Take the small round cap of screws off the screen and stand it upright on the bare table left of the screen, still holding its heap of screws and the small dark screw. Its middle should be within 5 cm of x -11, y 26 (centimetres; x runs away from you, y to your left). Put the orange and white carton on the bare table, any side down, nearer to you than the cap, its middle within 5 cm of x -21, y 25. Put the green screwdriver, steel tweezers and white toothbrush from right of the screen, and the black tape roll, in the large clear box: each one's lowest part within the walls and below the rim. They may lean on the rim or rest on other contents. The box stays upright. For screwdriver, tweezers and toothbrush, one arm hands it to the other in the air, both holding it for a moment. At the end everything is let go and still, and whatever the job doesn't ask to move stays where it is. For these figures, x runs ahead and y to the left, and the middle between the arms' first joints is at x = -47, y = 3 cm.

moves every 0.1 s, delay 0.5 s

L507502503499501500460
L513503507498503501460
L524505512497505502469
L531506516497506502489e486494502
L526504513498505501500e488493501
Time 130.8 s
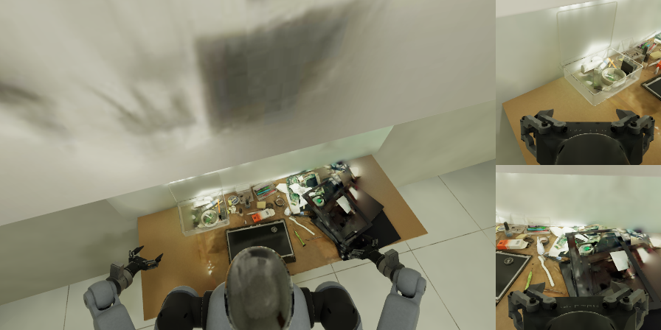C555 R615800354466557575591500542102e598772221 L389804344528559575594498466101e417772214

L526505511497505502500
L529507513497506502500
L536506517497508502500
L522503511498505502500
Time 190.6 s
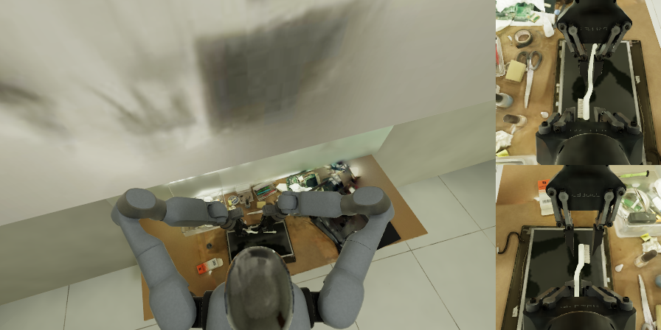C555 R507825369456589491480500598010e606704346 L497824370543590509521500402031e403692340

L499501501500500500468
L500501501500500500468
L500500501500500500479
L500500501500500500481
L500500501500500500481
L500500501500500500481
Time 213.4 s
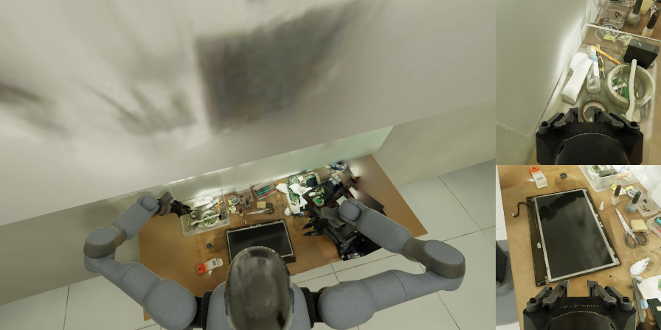C555 R563815366448585503506500600029e644708297 L417834408547582533558500418021e373718310

L505488500
L503499500
hold
hold
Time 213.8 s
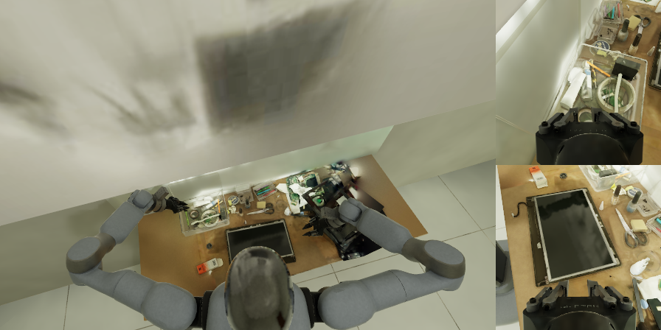C555 R563815366448585503506500600029e644708297 L417816403547582533558499419021e368714300

hold
hold
hold
hold
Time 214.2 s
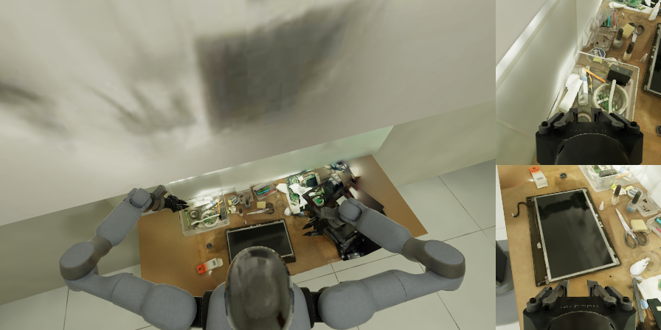C555 R563815366448585503506500600029e644708297 L418813403548581534558500418021e367713297

hold
hold
hold
hold
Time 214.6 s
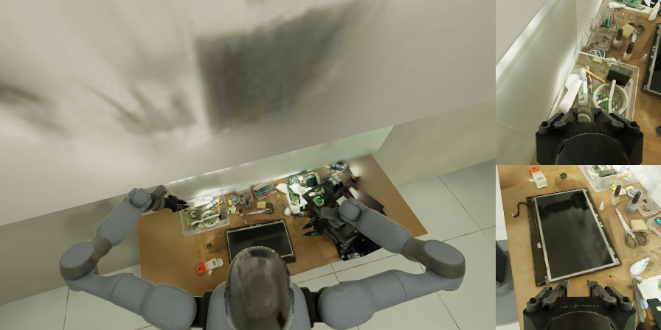C555 R563815366448585503506500600029e644708297 L418813403548581533558500418021e367713297

hold
hold
hold
hold
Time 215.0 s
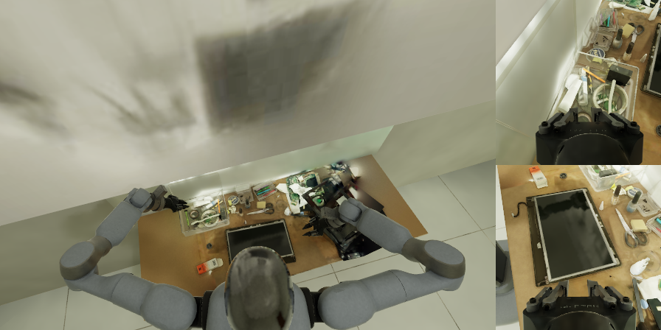C555 R563815366448585503506500600029e644708297 L418813403548581533557500418021e367713297

done
